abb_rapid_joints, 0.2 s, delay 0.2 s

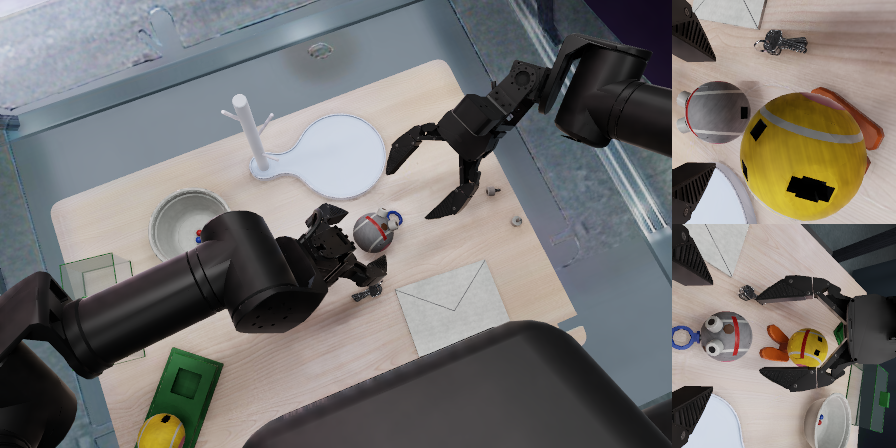R joints -35 -62 68 -80 -27 -21 67, 334 -195 105, -23 72 -66, 96 27 -4, 92. L joints -55 24 -89 -108 -111 -53 -23, 305 -106 70, 16 -55 -82, 96 29 0, 92. Camera 146 8 904, 23 -10 -97, -38 -92 0
T_ROB_R: MoveAbsJ [-35.4,-61.8,68.3,-79.8,-26.8,-20.7,67.0], vmax, fine, tool0;
T_ROB_R: g_MoveTo 92.3;
T_ROB_L: MoveAbsJ [-55.0,24.5,-89.4,-107.7,-111.0,-52.6,-22.9], vmax, fine, tool0;
T_ROB_L: g_MoveTo 91.5;

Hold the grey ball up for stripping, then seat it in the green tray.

T_ROB_R: g_MoveTo 91.5;
T_ROB_L: MoveAbsJ [-54.1,20.1,-91.2,-100.7,-114.4,-50.1,-19.9], vmax, fine, tool0;
